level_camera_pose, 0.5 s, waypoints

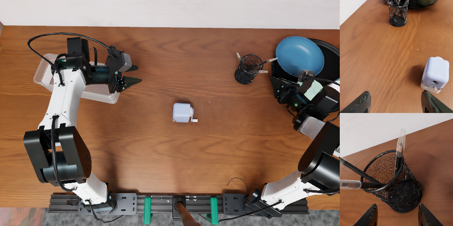R 401 772 396, -40 30 87, 84 50 21, 33. L -103 673 366, 87 43 24, 27 -2 -96, 43. Camera 895, 1 94 33, 100 -1 0
R600693349460530587584550521033 L474668341587543524527498404043

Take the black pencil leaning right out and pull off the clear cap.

R602693356448528581580550534034 L474668342587544524528498404044
